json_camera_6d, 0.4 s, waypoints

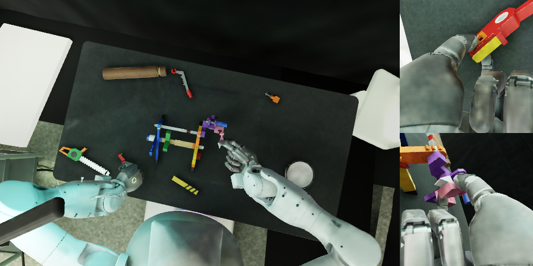R 78 31 1131, -87 -49 7, -11 5 -99, 19, tips -47 -82 196, -45 -109 197, -27 -79 96, -7 -82 91, 12 -87 82. L -280 159 1259, -34 -23 91, 80 -58 15, 13, tips -47 84 191, -48 107 192, -26 78 96, -7 82 92, 11 86 82. Camera 1287, 0 -4 -100
{"right": {"position": [0.078, 0.031, 1.131], "rotation": [-0.487, 0.868, 0.097, -0.110, 0.049, -0.993], "gripper": 0.019, "thumb": [-0.047, -0.082, 0.196], "index": [-0.045, -0.109, 0.197], "middle": [-0.027, -0.079, 0.096], "ring": [-0.007, -0.082, 0.091], "little": [0.012, -0.087, 0.082]}, "left": {"position": [-0.280, 0.159, 1.259], "rotation": [-0.496, -0.780, -0.381, 0.800, -0.581, 0.147], "gripper": 0.013, "thumb": [-0.047, 0.084, 0.191], "index": [-0.048, 0.107, 0.192], "middle": [-0.026, 0.078, 0.096], "ring": [-0.007, 0.082, 0.092], "little": [0.011, 0.086, 0.082]}}

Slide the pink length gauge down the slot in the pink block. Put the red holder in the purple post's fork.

{"right": {"position": [0.074, 0.026, 1.134], "rotation": [-0.549, 0.836, 0.019, -0.070, -0.024, -0.997], "gripper": 0.000, "thumb": [-0.047, -0.082, 0.196], "index": [-0.045, -0.109, 0.197], "middle": [-0.027, -0.079, 0.096], "ring": [-0.007, -0.082, 0.091], "little": [0.012, -0.087, 0.082]}, "left": {"position": [-0.280, 0.159, 1.259], "rotation": [-0.497, -0.780, -0.380, 0.801, -0.581, 0.146], "gripper": 0.000, "thumb": [-0.047, 0.083, 0.191], "index": [-0.048, 0.107, 0.192], "middle": [-0.026, 0.078, 0.097], "ring": [-0.007, 0.082, 0.092], "little": [0.011, 0.086, 0.082]}}
